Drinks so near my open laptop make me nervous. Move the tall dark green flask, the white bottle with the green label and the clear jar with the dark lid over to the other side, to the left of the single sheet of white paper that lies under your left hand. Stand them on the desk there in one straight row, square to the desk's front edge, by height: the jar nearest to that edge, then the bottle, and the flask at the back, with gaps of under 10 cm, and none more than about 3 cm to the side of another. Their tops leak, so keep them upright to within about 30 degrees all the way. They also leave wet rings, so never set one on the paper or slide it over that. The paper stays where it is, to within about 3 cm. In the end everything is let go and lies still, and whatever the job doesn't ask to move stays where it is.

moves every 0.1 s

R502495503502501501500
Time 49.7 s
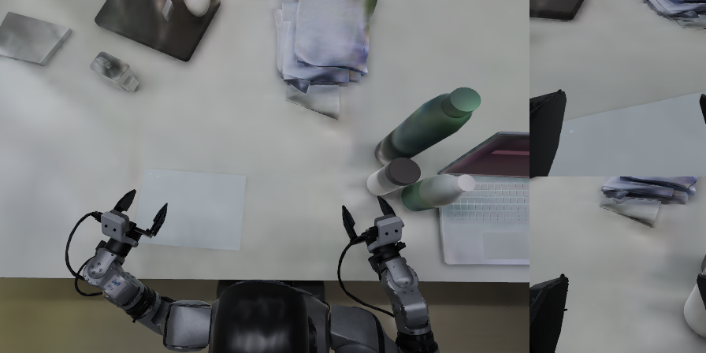C579 R553673269474532591596503526080e570657181 L432673272538527589592495462080e441682204

R505490506504502501500
R511477513510504502500
R517468518514506503500
R526456525519509504500
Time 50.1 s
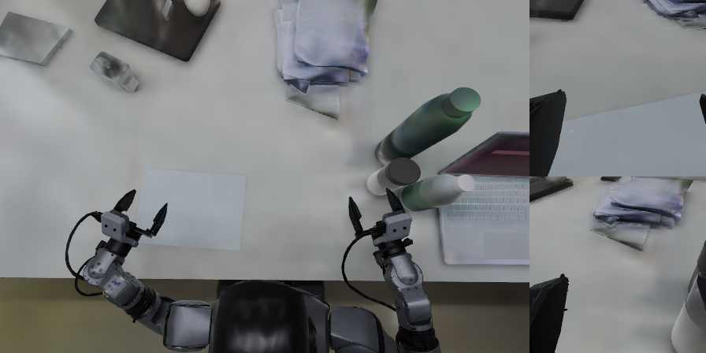C579 R556665274478520595597502522080e571659184 L432673272538527589592495462080e441682204

R533450529521511504500
R540446531522513504500
R544445530521514503500
R547446528520515502500e512499533
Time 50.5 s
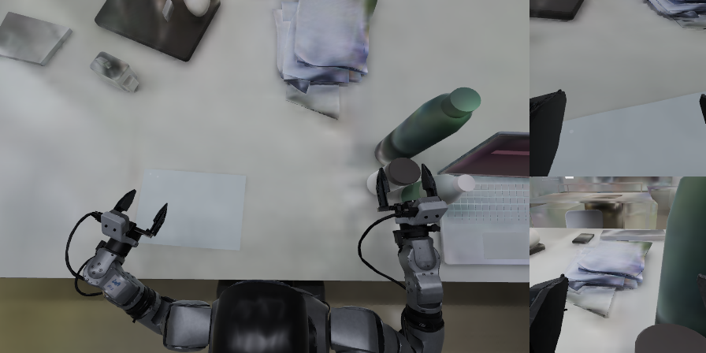C579 R569647286492493599600500508080e574662194 L432673272538527589592495462080e441682204

R548447526518515501500
R543454521515513500500
R537462517511511500500
R528473511507509499500
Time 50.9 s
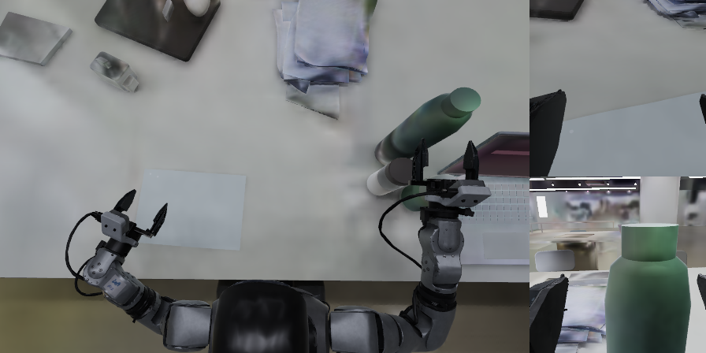C579 R583632293506476597600500494080e577661204 L432673272538527589592495462080e441682204

R520479507505507499500
R511488503503504499500
R505491501502502499500
R502493500
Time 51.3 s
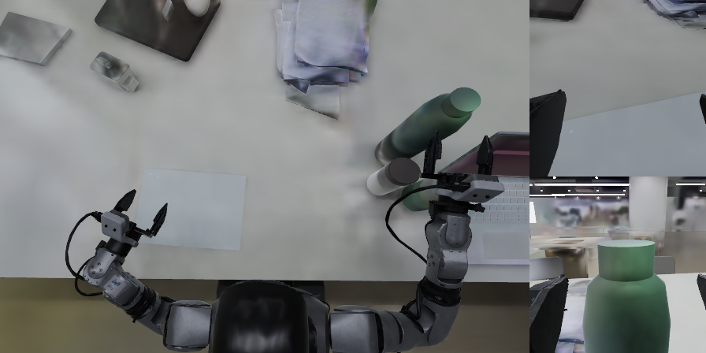C579 R587629294510475596599501489080e578660207 L432673272538527589592495462080e441682204

R501493500
R501493500
R500493500
R500495500
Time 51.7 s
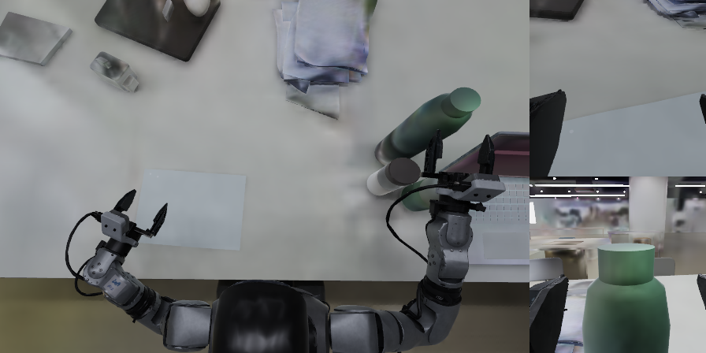C579 R587628295510474596599500489080e578659207 L432673272538527589592495462080e441682204

R501496499
R501497499
R501498500
hold
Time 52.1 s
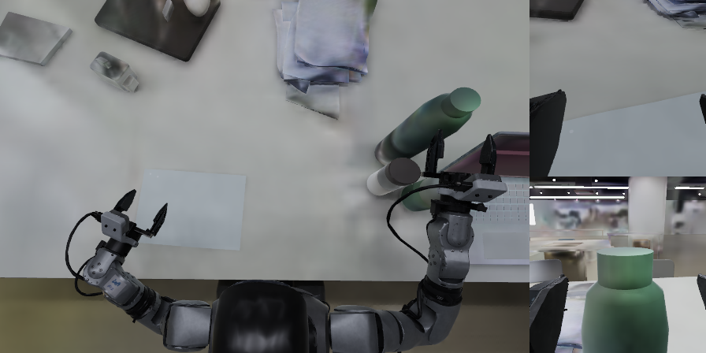C579 R587627294511473596599500489080e578659207 L432673272538527589592495462080e441682204

hold
hold
hold
R499501505
R499501511
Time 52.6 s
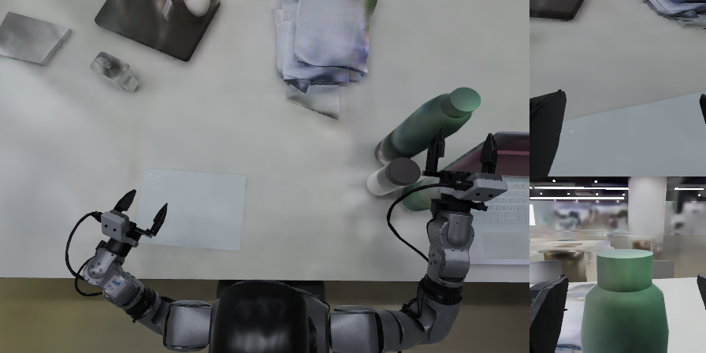C579 R587627295510473596599500489080e578659209 L432673272538527589592495462080e441682204

R500502523
R501503532
R503505534
R503508532
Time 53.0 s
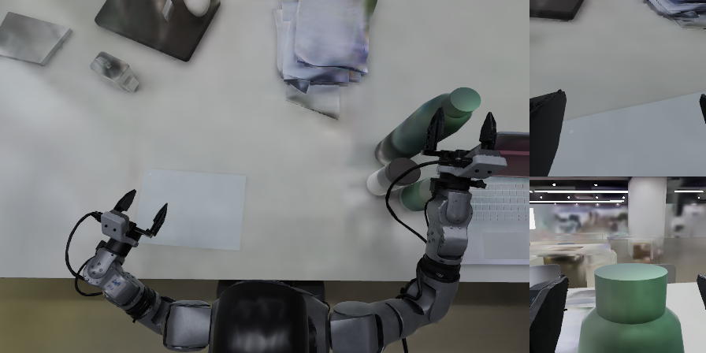C579 R588626306511471595599500489080e578658218 L432673272538527589592495462080e441682204

R503508524498500500488
R501506518499500500488
R500505510499500500460
R498503505499499500460
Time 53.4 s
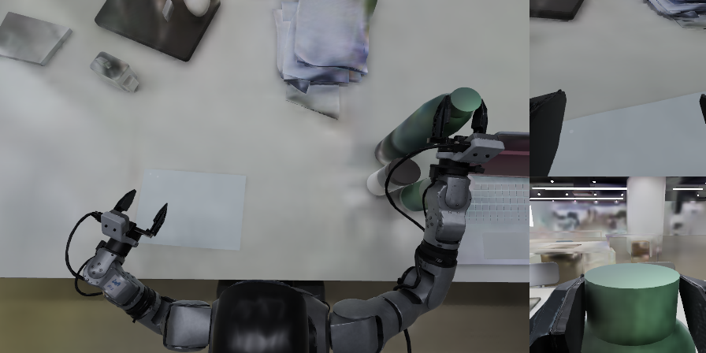C579 R589627311511472595599500488055e577657223 L432673272538527589592495462080e441682204

R498502502500499500460
R498502502500499500460
R498502501500500500460
R498502501
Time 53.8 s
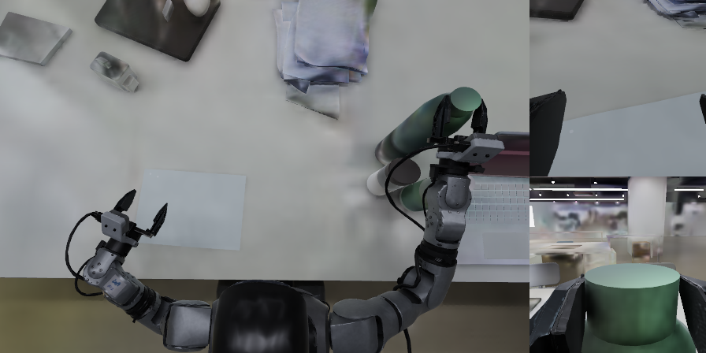C579 R589627311511472595599500488055e577657223 L432673272538527589592495462080e441682204

R498495501
R498488501
R498478501
R499468499
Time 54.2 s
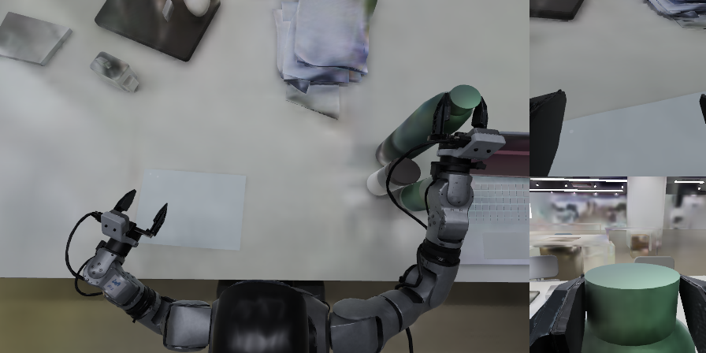C579 R589627312511478597599499488055e578655224 L432673272538527589592495462080e441682204

R499470497504499501490
R499473495506499501490
R499478495507499501490
R499478495507499500490
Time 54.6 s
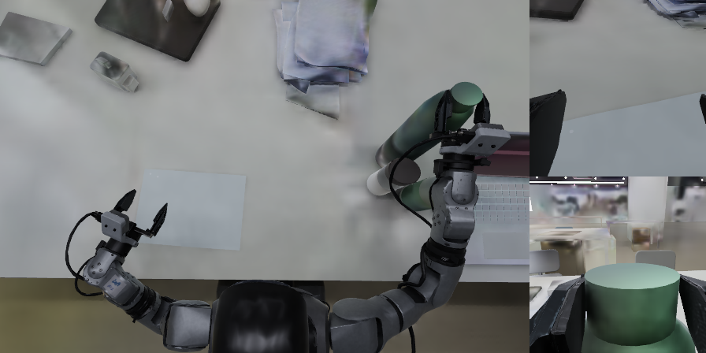C579 R589625313511480597599499489055e578653225 L432673272538527589592495462080e441682204

R499476495508500500490
R499476495508500500490
R499480495507500500490
R499487496505499499490
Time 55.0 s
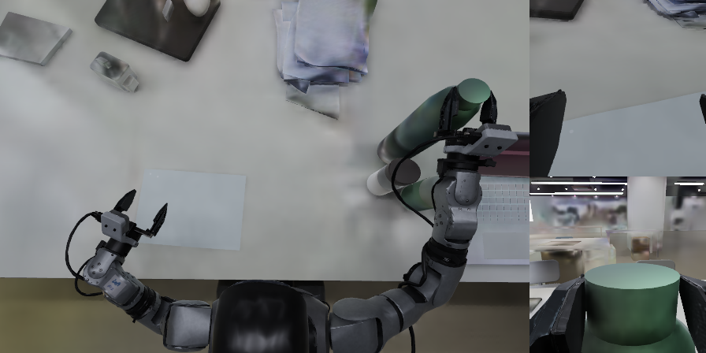C579 R589620312511475596599500488055e578653225 L432673272538527589592495462080e441682204

R499494498
R500498500
hold
hold
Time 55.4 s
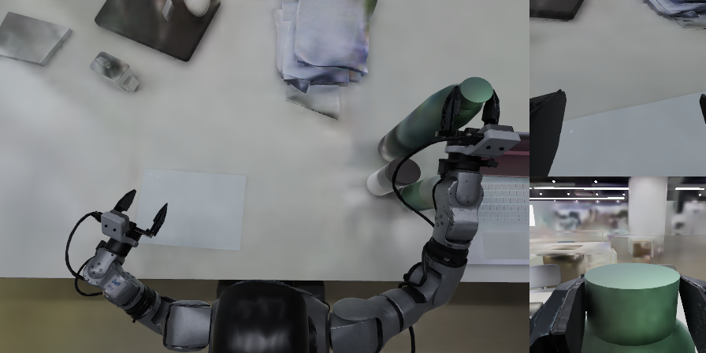C579 R589619312511473596599500489055e578652225 L432673272538527589592495462080e441682204

hold
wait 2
R494501502499499500490
R489501503498497500490
R475500506498493500490
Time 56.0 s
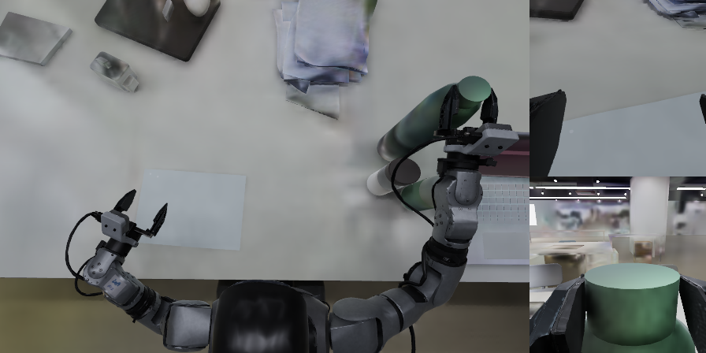C579 R587619312509473596600499490055e578652226 L432673272538527589592495462080e441682204

R464501508498489500490
R449500509499484500490
R440502510499480501490
R432503507498478501490
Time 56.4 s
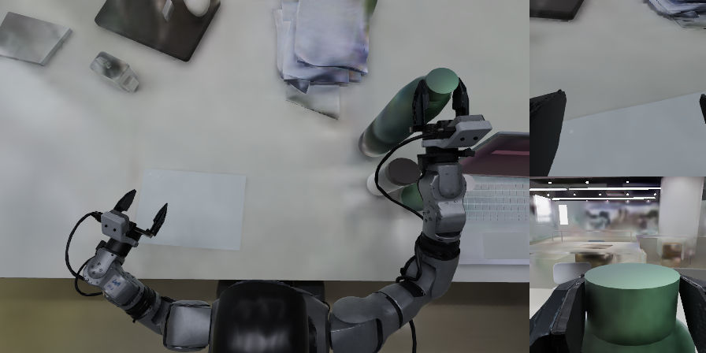C579 R570617315491473596600499509055e577652230 L432673272538527589592495462080e441682204

R430503504498477501490
R430504498498477500490
R430504493498476501490
R431505485498476501490
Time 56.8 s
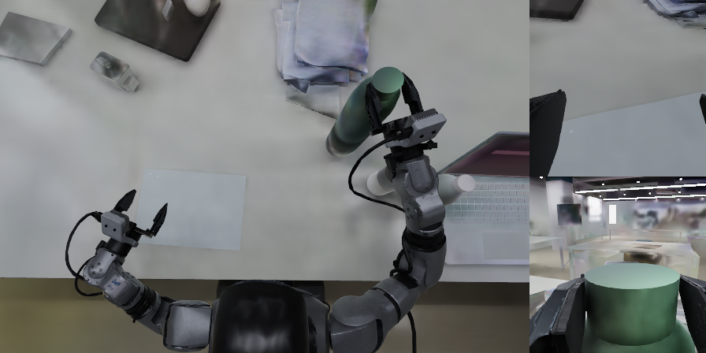C579 R546617314466473590594499535055e574653234 L432673272538527589592495462080e441682204

R431504480498476501490
R432504475499476501490
R433503473499475501490
R436505471498476501490
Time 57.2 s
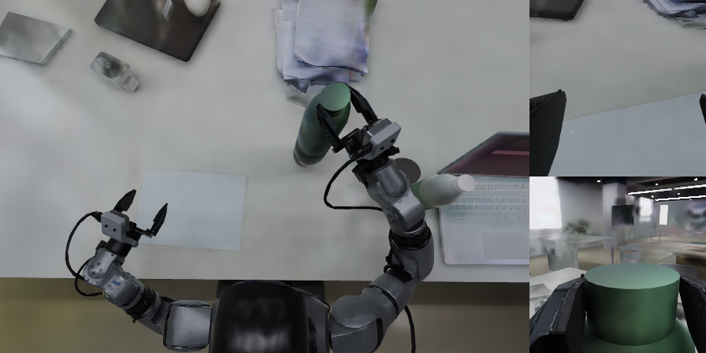C579 R524617306443473577580499559055e571655237 L432673272538527589592495462080e441682204

R439506471498477501490
R447509474498480501490
R454512477498483501490
R468517484498488500490
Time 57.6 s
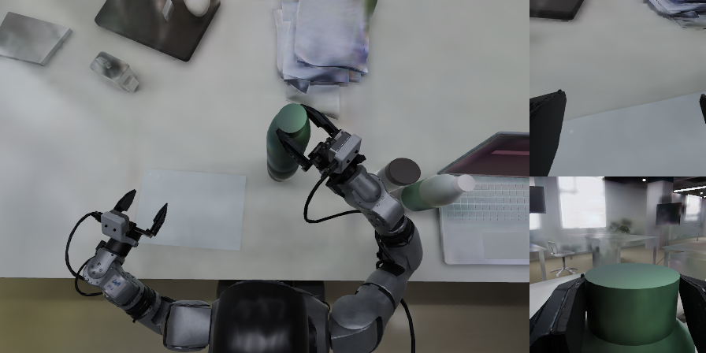C579 R506619297427474563565499576055e568657240 L432673272538527589592495462080e441682204

R477520488499491500490
R488520495499496501490
R492520498
R494515498
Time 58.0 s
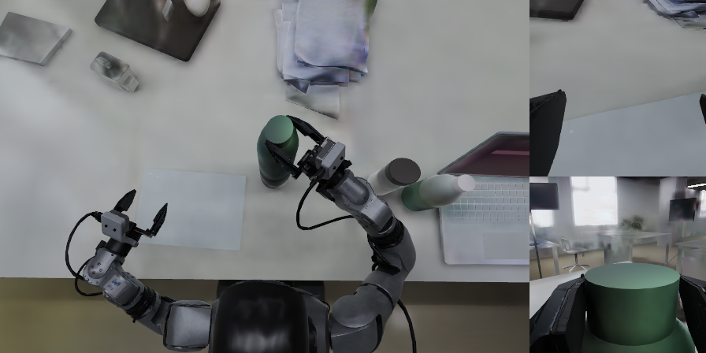C579 R503626295424475560562500579055e566661239 L432673272538527589592495462080e441682204

R496510498
R496507498
R496506498
R496504498499498501526
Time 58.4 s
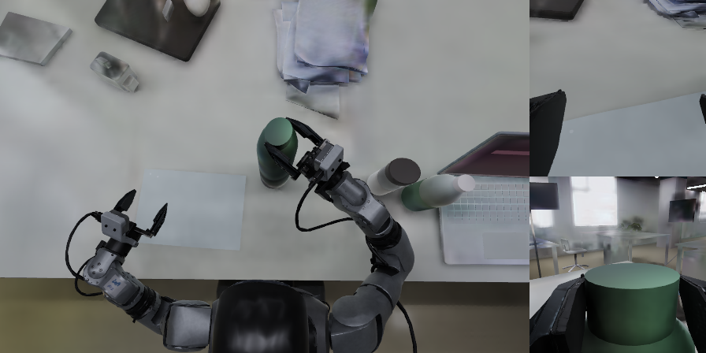C579 R502627295424473559562499579056e566662238 L432673272538527589592495462080e441682204

R497503499499498501526
R496506499498498500521
R496513502495499498500
R496514503495500498500
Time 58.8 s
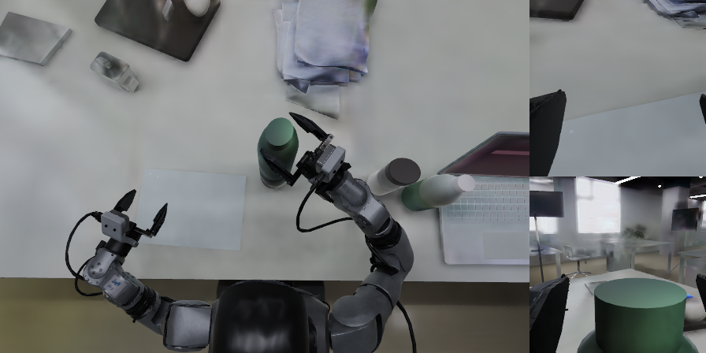C579 R502625294424471557560499580079e566662239 L432673272538527589592495462080e441682204

R497513503496500498500
R498509502497500499500
R499506501
R499503500
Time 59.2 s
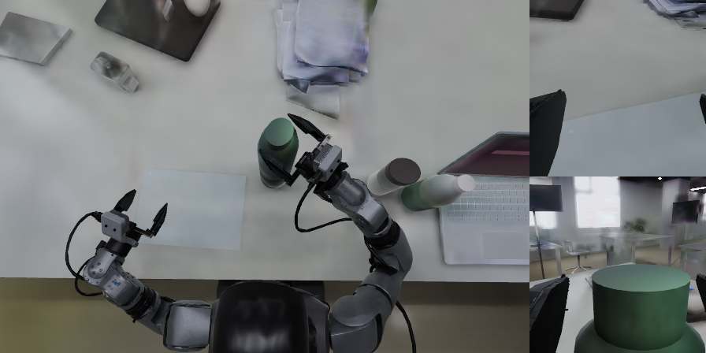C579 R502627295423473558561500580079e565663238 L432673272538527589592495462080e441682204

hold
hold
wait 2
R505499497 L503497502501501500500
R511499493 L506495504502503499500
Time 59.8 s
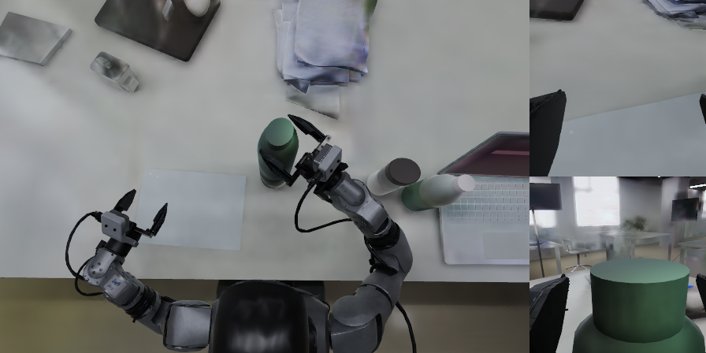C579 R502628295424474559561500579079e566663237 L432673272538526589592495462080e441682204

R523496485 L514489508504506499500
R531492479 L520484511506509498500
R542490476502501502500 L530477514508513497500
R550488476503502502500 L535473516509515496500
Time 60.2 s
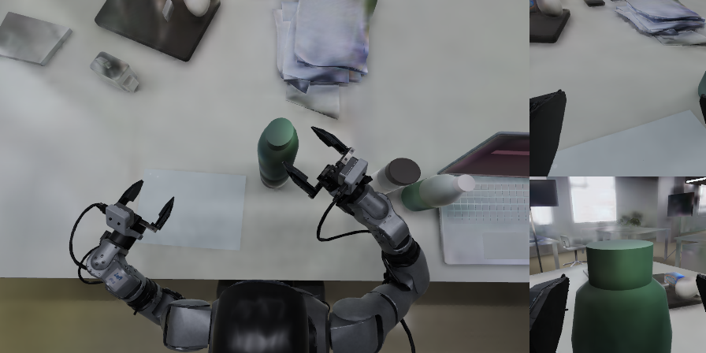C579 R515630289425476561563502578079e573662226 L439667277548518586588496452080e440682210

R559490480503505502500 L542468517509518495500e493496525
R563492483504507501500 L545466517509519494500e494494529
R567496485504510501500 L548465516509520493500
R570498486504513500500 L548465514508521493500
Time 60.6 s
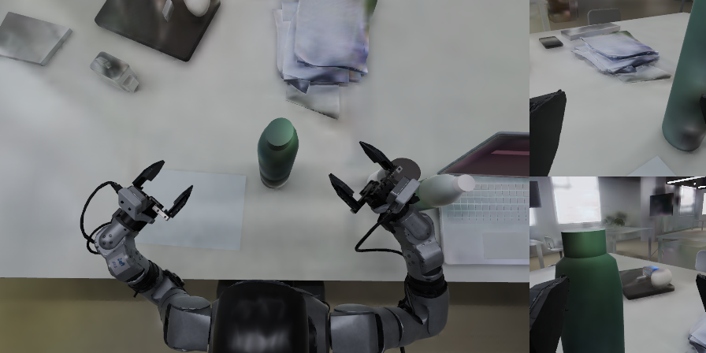C579 R537632283431476568570503571079e577660209 L454654283566503575575498434080e439681221

R572503483503515499500 L548465512507521493500
R573507480502517498500 L547466511506520493500
R572512477501519497500 L547467510505520493500
R571515476500520496500 L547467508504520493500
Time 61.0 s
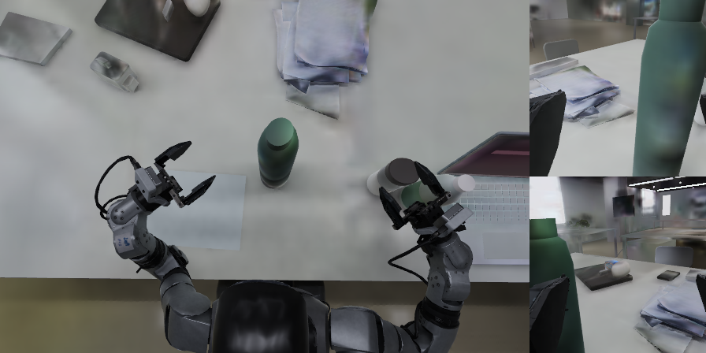C579 R562636276447476581583504556079e575661195 L470640286582490557557500418080e442676235

R569519474499522496500 L545469506503519494500
R568522473498522496500 L543471505502518494500
R566524473497522496500 L536475504501515495500
R565526473496522496500 L530479502501513496500
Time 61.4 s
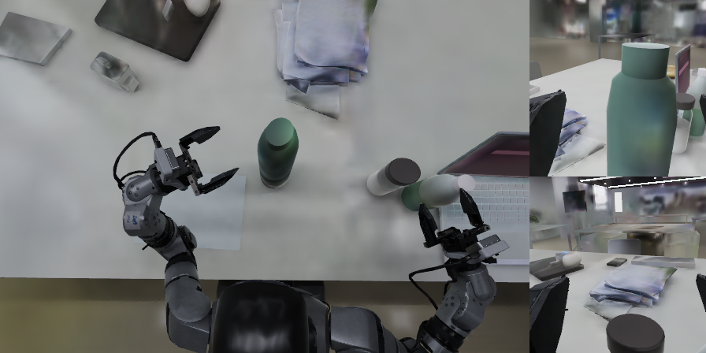C579 R585645267469480593595503532079e571662187 L484630288590482540541500409080e447671245

R556524476496520496500 L522485501500510498500
R547521478496517497500 L517489500500507499500
R533515484497512497500 L510493500500505499500
R524511487497509498500 L507495499501503499500
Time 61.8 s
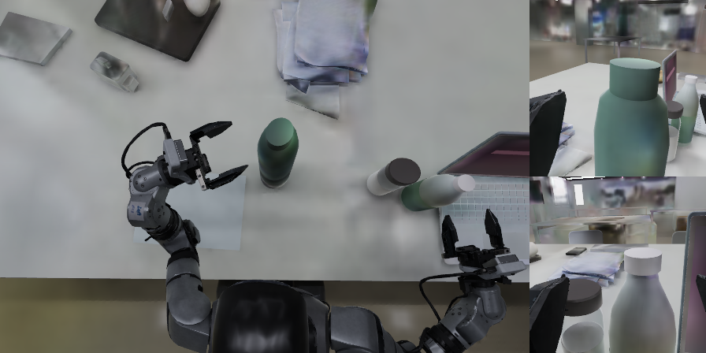C579 R600653261487484598599503514079e569663186 L488627289592481535535498406080e450669248

R513505492498505498500 L505496498
R506500495 L504496498
R503498497 L504496497
R502498497 L504496498
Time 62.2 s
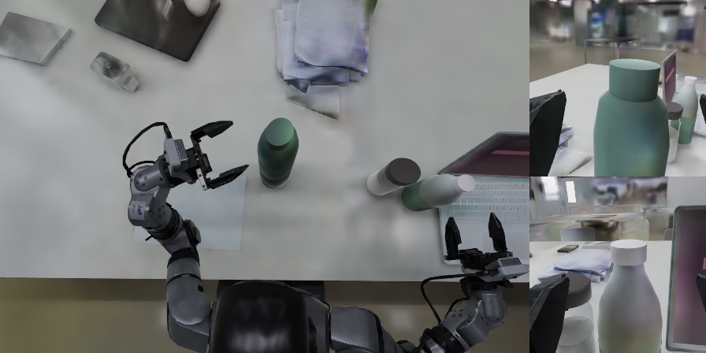C579 R602654260490485598599503511079e569663186 L488627289592481534535499406080e450669249

R501498497 L503497498
R501498498 L502498499
R500498499
hold
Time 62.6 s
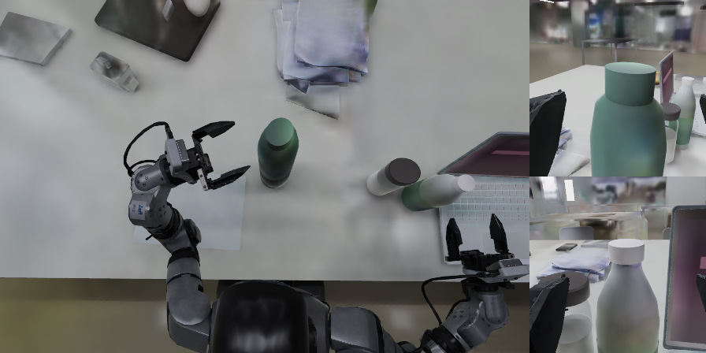C579 R603654259490485598599502510079e569663185 L489626288592480533534499406080e450668249

hold
hold
hold
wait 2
R499500507500500500489 L506501502
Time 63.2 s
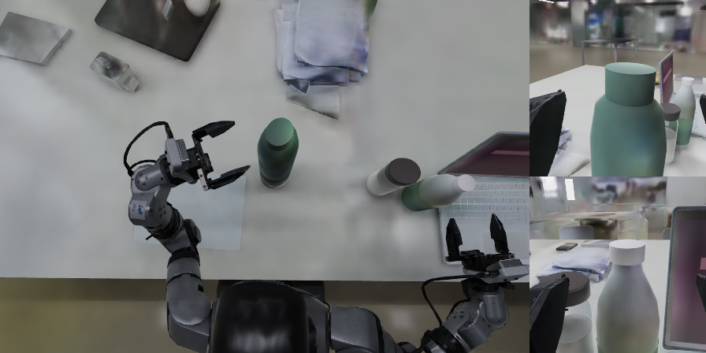C579 R603653259490486598599501510077e569663186 L489626288592480533534499406080e451668249

R499501514500500500489 L512502504
R496503529500500500494 L524503508
R495505540 L533504513
R495507540 L534504514
